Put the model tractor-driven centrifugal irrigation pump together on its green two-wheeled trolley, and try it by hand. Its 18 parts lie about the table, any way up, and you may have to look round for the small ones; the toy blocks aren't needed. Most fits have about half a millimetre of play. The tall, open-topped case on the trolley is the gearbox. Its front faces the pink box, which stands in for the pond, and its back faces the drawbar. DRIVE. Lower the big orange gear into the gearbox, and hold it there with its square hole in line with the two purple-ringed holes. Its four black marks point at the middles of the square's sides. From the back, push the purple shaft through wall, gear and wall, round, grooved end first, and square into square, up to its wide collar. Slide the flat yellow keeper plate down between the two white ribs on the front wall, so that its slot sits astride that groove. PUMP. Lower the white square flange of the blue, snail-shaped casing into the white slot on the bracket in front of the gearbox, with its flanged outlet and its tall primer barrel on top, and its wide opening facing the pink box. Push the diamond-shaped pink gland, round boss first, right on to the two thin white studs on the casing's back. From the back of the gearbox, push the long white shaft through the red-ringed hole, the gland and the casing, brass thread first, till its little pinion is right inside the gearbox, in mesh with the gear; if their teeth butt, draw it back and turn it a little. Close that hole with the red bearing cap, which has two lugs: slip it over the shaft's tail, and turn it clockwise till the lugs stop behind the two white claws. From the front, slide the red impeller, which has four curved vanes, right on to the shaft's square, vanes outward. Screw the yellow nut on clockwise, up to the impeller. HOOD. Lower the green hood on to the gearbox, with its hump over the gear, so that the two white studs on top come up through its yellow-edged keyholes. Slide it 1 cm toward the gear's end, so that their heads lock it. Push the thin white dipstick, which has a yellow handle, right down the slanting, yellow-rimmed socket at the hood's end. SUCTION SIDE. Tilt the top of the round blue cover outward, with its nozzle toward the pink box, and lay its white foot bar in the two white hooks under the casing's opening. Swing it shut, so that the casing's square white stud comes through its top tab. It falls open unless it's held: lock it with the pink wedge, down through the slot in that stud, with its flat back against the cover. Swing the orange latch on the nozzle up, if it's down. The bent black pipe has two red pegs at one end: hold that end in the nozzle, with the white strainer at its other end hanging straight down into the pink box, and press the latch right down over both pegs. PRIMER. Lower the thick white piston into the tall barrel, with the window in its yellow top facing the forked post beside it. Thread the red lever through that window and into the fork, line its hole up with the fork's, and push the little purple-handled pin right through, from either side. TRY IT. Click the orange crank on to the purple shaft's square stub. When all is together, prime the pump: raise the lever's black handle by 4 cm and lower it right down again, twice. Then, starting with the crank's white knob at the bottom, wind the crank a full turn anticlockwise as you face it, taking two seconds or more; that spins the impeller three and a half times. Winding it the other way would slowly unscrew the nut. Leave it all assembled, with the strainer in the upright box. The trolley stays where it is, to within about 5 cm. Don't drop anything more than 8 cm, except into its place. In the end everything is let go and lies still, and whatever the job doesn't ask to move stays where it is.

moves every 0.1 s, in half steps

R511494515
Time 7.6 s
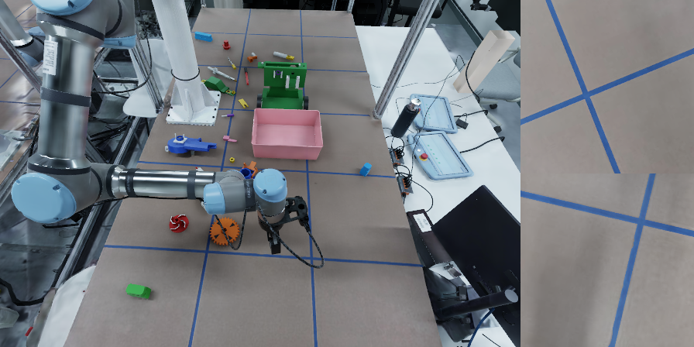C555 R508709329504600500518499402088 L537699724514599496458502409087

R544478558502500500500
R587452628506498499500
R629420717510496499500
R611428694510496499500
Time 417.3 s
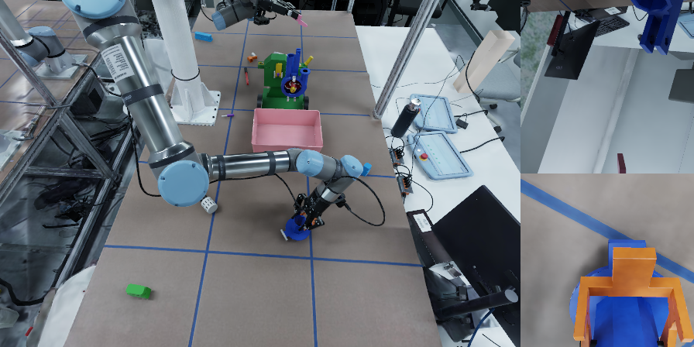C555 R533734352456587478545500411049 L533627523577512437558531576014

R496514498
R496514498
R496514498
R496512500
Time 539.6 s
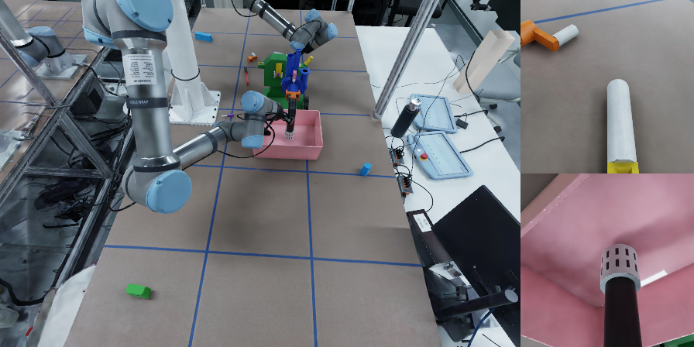C555 R528709469548570553427499568049 L543750652436570530542500591043

hold
hold
hold
hold
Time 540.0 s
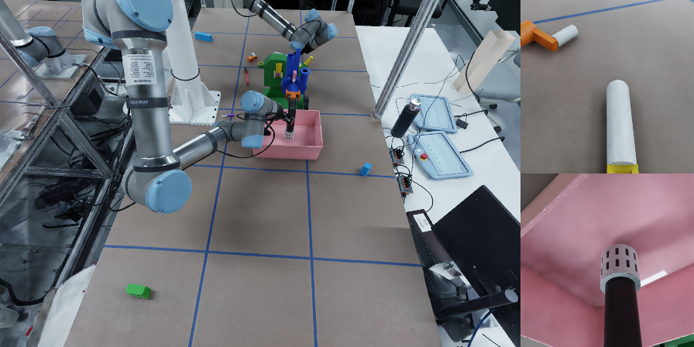C555 R528709469548570553427499568049 L542750652436571530542500591043

hold
L502500500500500500460
L502500500500500500460
L502500500500500500460
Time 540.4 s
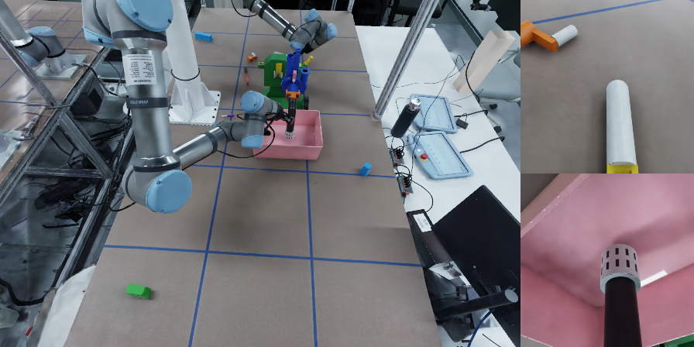C555 R528709469548570553427499568049 L542750652436571530542500591040

hold
L502500498500500500463
L504498498500500500475
L502486498500500500475
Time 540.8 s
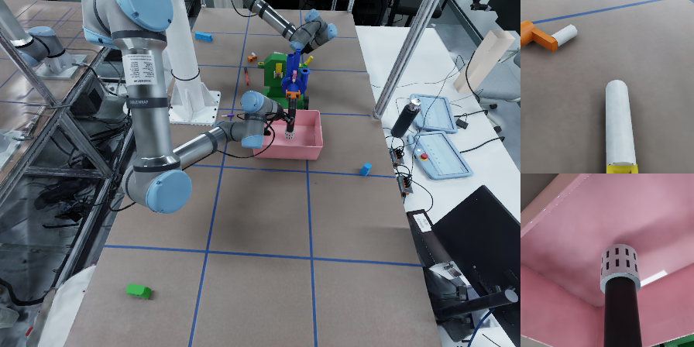C555 R528709469548570553427499568049 L542750652436570530542500591024

L502474498500500500475
L500464500
L500456500
L498454504
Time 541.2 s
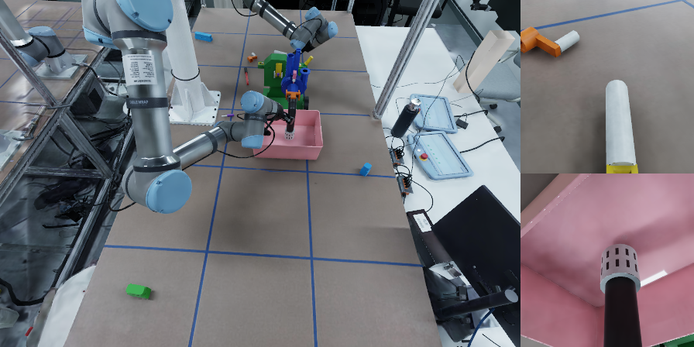C555 R528709469548570553427499568049 L543747651436571530542500591024

L499464506
L499474506
L499486506
L498492504
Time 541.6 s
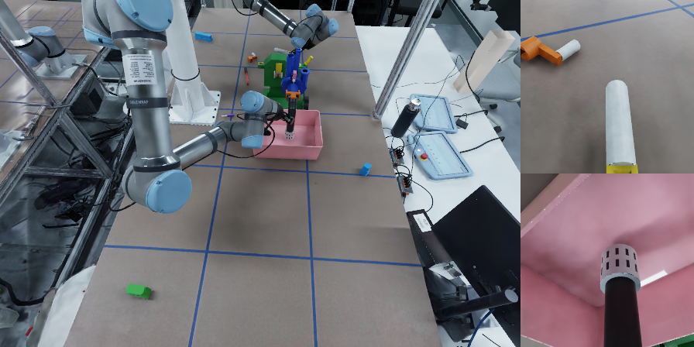C555 R528709469548570553427499568049 L543743651436571530542500591024

L496496504
L496498504
L496500504
L498500504
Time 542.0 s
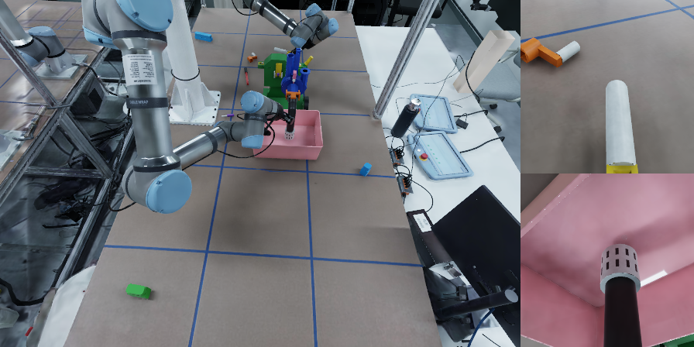C555 R528709469548570553427499568049 L543743652436570530542500591024

hold
hold
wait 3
L502496496502500500490
L507484487508502495490
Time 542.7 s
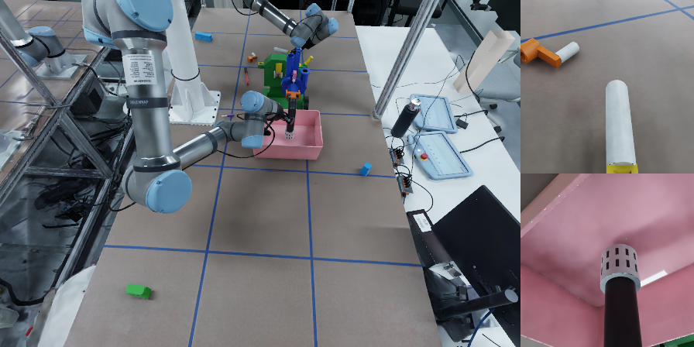C555 R528709469548570553427499568049 L542743652436570530542500591024

L512464475517502490490
L520438456529504483490
L526412437540506474490
L531386421551508465490
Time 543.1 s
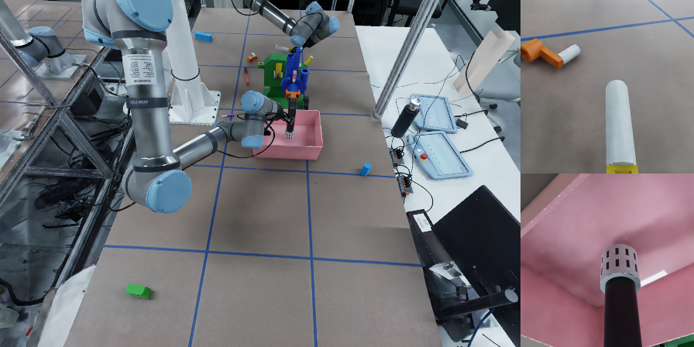C555 R528709469548570553427499568049 L544738650439570536543490590024

L536358410558508452490
L539332400563510442490
L540310396564510430490
L538290394561510420490
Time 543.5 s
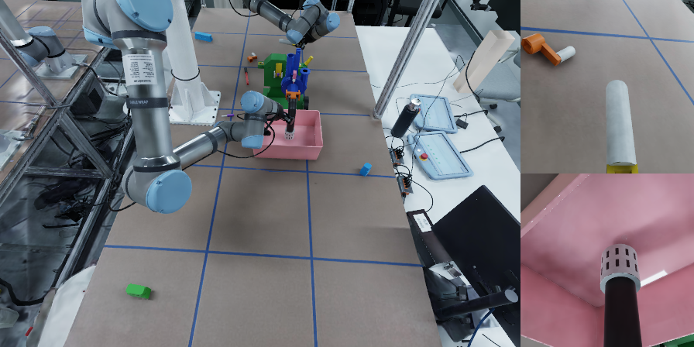C555 R528709469548570553427499568049 L549717638458569559539456580024

L536276394556508410490
L532266398549508403490
L527264403543508399490
L520266412535508400490
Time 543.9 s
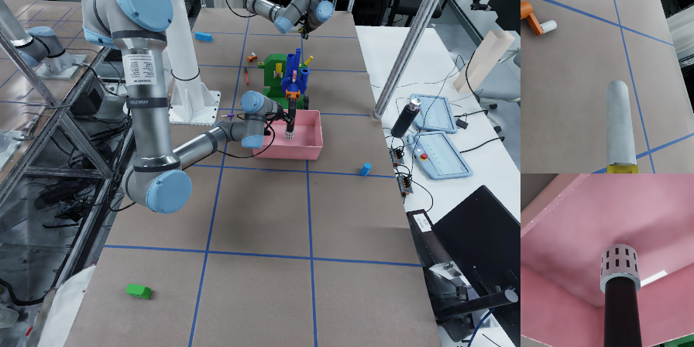C555 R528709469548570553427499568049 L554690626487565575519427566024

L514276420525508403490
L507294431517508410490
L505320443510508421490
L500352454506508435490
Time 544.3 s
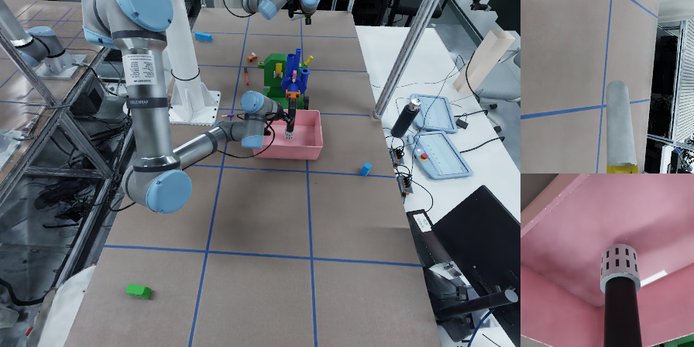C555 R528709469548570553427499568049 L556665618513558581491419559024

L499392466503506451490
L498430476501504468490
L498460484500502482490
L497480490501502490490
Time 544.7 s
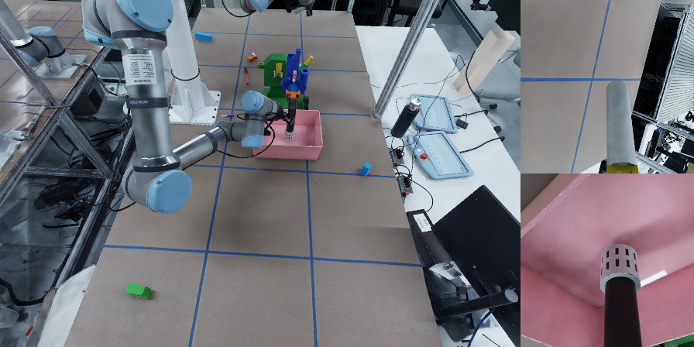C555 R528709469548570553427499568049 L556655615523554581479421558024

L497490492
L497496494
L497498494
L497500494
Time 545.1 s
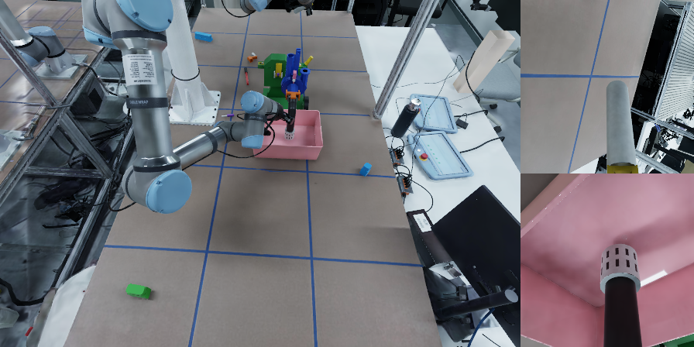C555 R528709469548570553427499568049 L555654615524553581478421558024

L500500496
hold
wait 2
L500502500498498500490
L497504494496492498490
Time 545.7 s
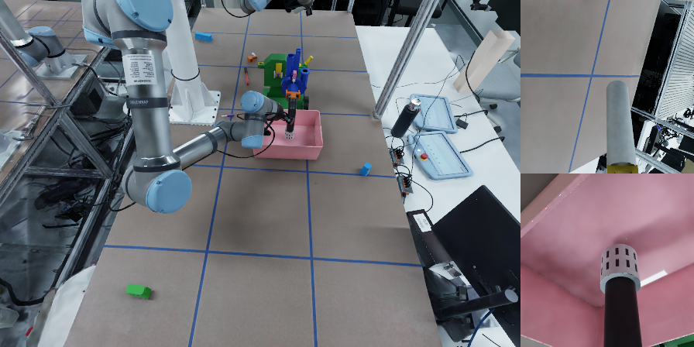C555 R528709469548570553427499568049 L555654614524553581478421558024

L492508485492484497490
L485510473489474493490
L480512462485464487490
L471514447482454484490
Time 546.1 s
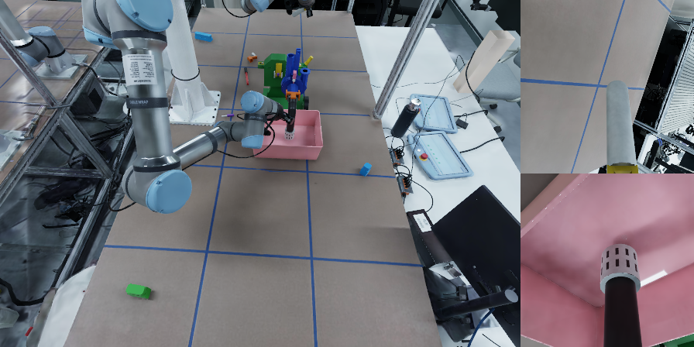C555 R528709469548570553427499568049 L554655612520556581473424559024

L463514433480442480490
L456512420480432476490
L449508404481422474490
L441502391483412471490
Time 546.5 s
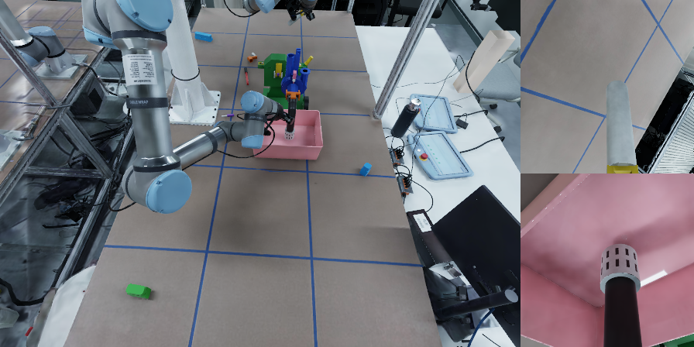C555 R528709469548570553427499568049 L548657602502562578449433555024

L434496376485404469490
L428486362489396467490
L423476351493390467490
L420466339497384468490
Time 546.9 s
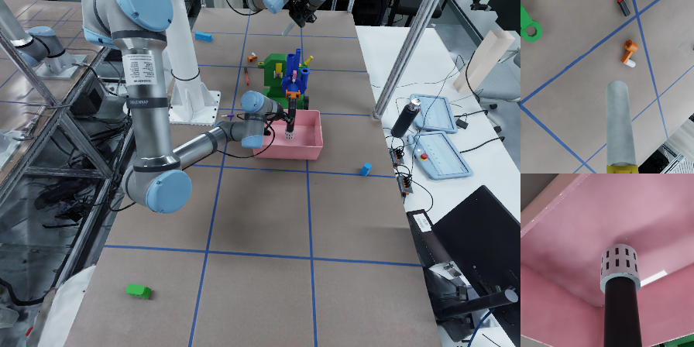C555 R528709469548570553427499568049 L540656585479568571423445531024

L419454331503380470490
L419444323507378471490
L422436317513378473490
L426428314518378476490
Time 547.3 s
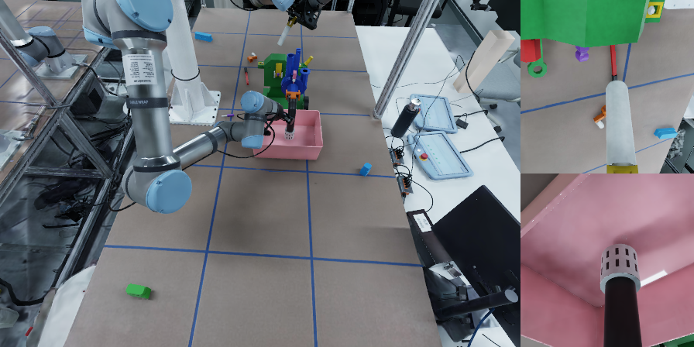C555 R528709469548570553427499568049 L530651564456571555412455487024

L430422314522380480490
L436418317525384484490
L443416325527388487490
L450418334527394489490
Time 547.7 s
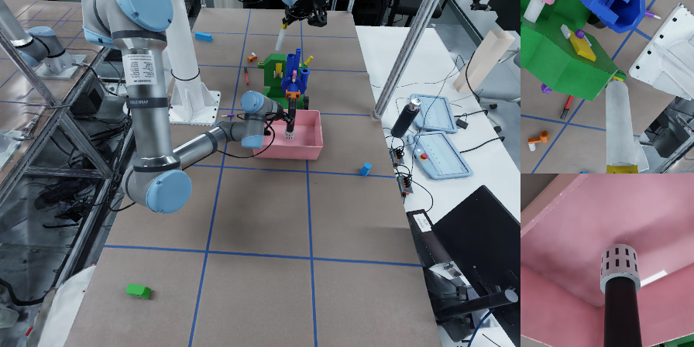C555 R528709469548570553427499568049 L522642542439570536426465443024

L459420345527402493490
L466424359526412496490
L472432376524422498490
L478440396520434500490
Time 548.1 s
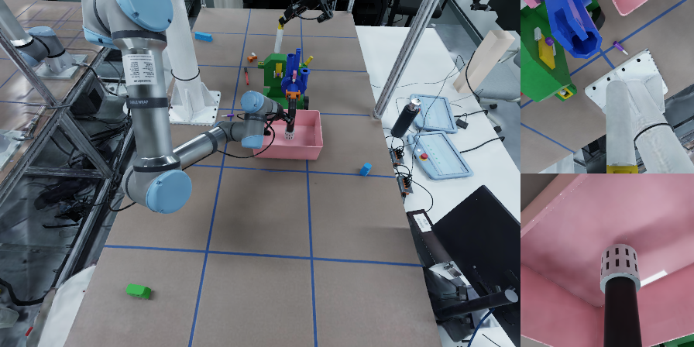C555 R528709469548570553427499568049 L517633524430569518452474416024

L484452417518446500490
L490464441512462501490
L497476464508476501490
L498486480504486500490
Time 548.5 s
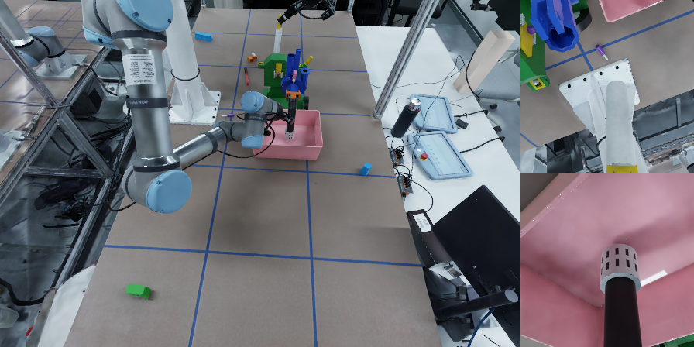C555 R528709469548570553427499568049 L515628516427568509468479408024

L501492492502492500490
L502494498
L502496500
L502496500
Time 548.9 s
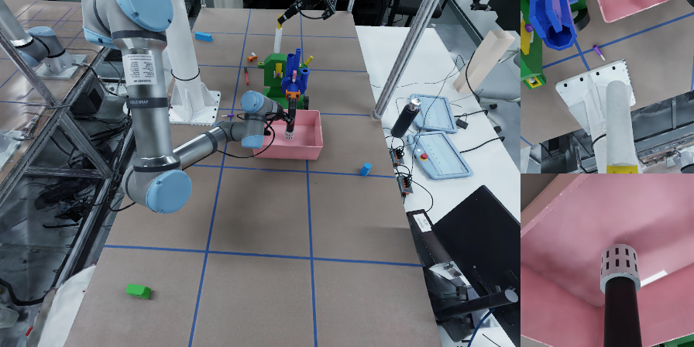C555 R528709469548570553427499568049 L515628515427568508470479407024

hold
hold
L508502501504496500490
L529512505514484497490
L555524509524470494490
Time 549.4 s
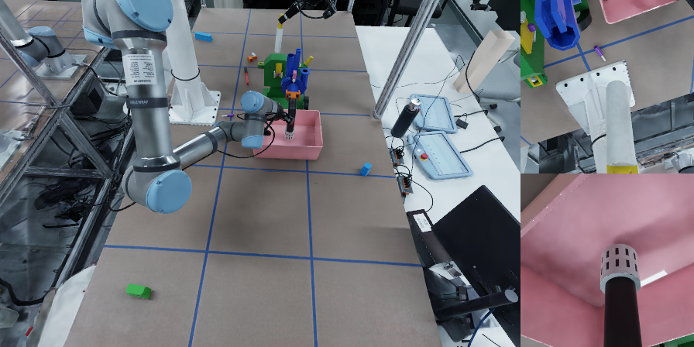C555 R528709469548570553427499568049 L516628515427568507473481406024

L578536515533458493490
L588540518537454492490
L578536517533458493490
L555526513524470496490
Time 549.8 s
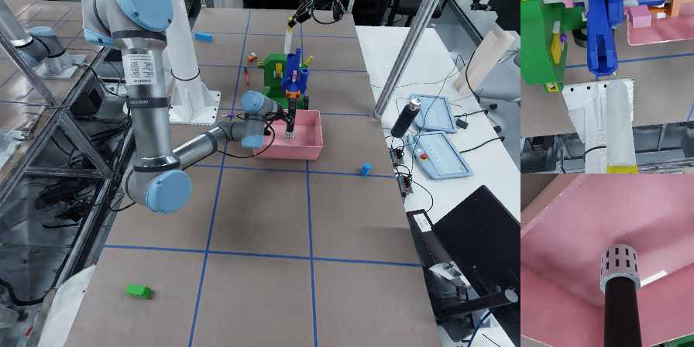C555 R528709469548570553427499568049 L525631517428569505488494401024

L535516509514482497490
L518510504508490497490
L508506503
L504504502
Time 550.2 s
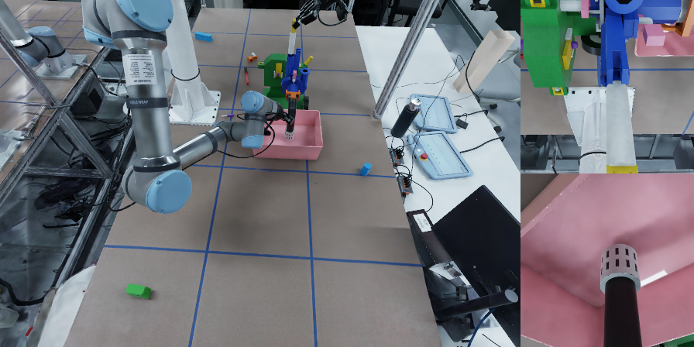C555 R528709469548570553427499568049 L529633518429570503496500400024

L502504502
L502506504
L500506504
L500504502
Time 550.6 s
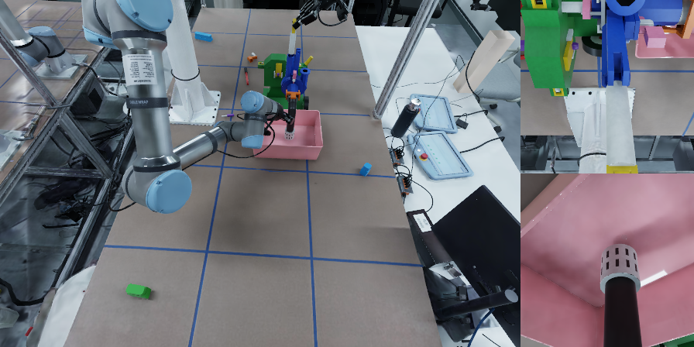C555 R528709469548570553427499568049 L529633518429571503496501400024

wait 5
L500500500
L500504500
L500506500
L500508498
L500510498
L500512500
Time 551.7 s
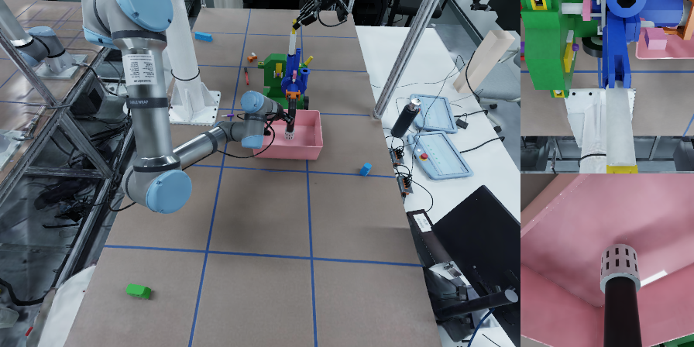C555 R528709469548570553427499568049 L529634518429571503496501400024

L500512500
L498512500
L498510498
L498510498
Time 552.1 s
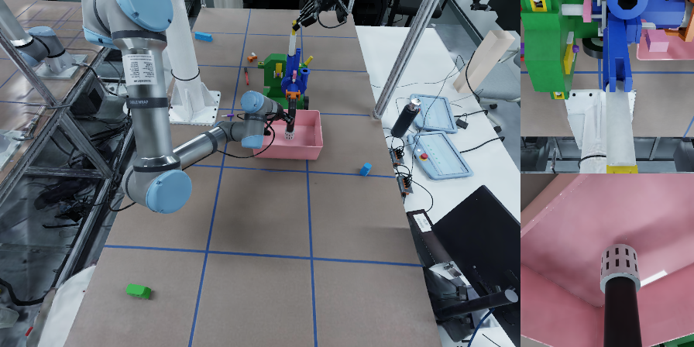C555 R528709469548570553427499568049 L529635518429571503496501400024

L498510498
L500510498
L500510498
L500510500
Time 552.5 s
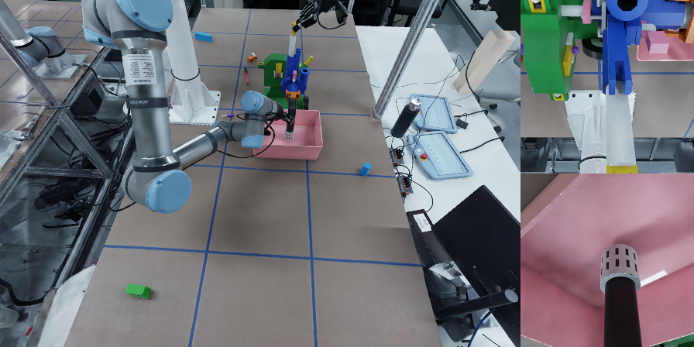C555 R528709469548570553427499568049 L529636518429571503496501400024

L500510500
L498510500
L498510500
L498508500
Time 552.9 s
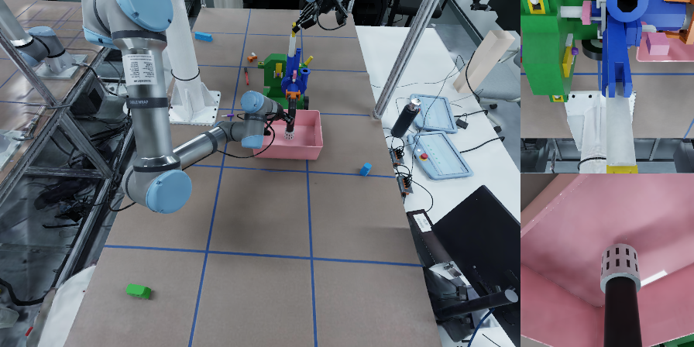C555 R528709469548570553427499568049 L529637518429571503496501400024

L500506500
hold
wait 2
L500514500
L500524500
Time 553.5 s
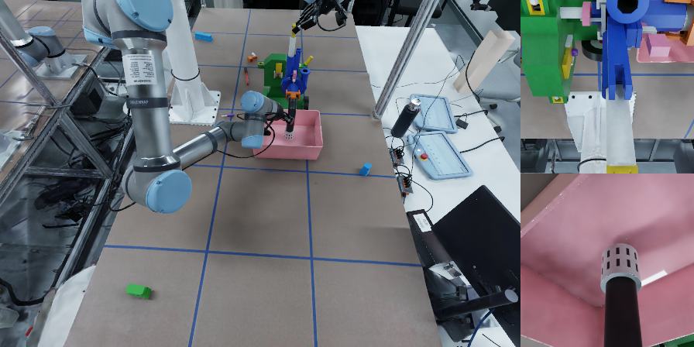C555 R528709469548570553427499568049 L529638518429571503496501400024

L500534500
L500540500
L500542500
L500544500
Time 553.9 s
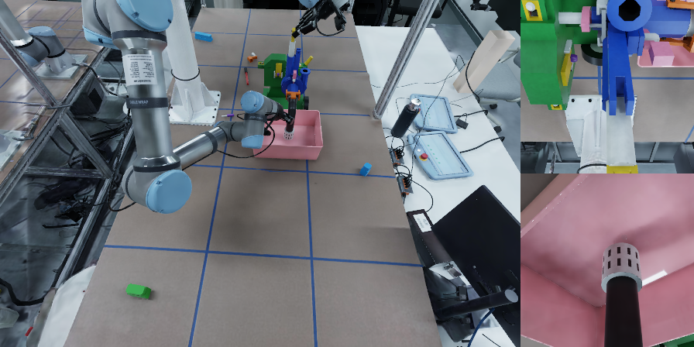C555 R528709469548570553427499568049 L529643518429571503496501400024

L498534500
L498532500
L500530500
L500528500
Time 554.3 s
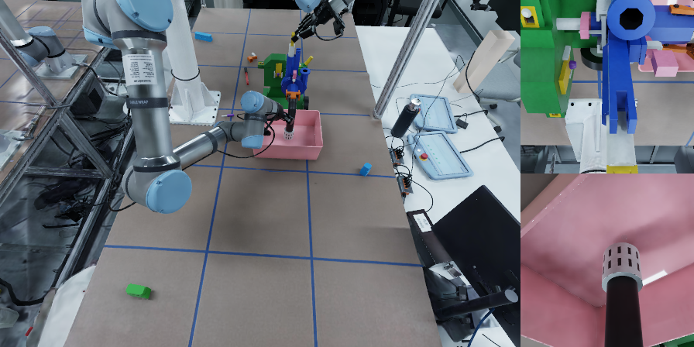C555 R528709469548570553427499568049 L529647518429571503496501400024

L500528500
L500526500
L500526500
L500522500
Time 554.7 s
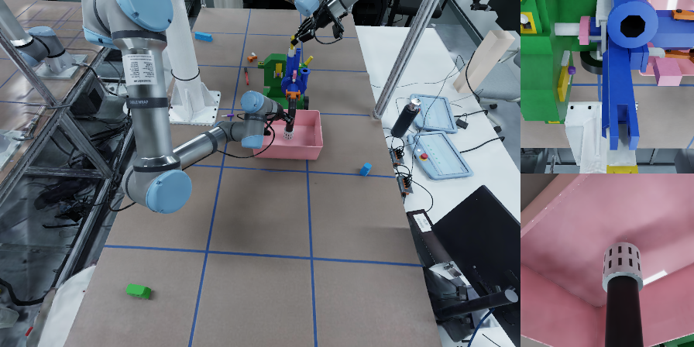C555 R528709469548570553427499568049 L529650518429571503496501400024

L500520500
L500518500
L500516500
L500516500
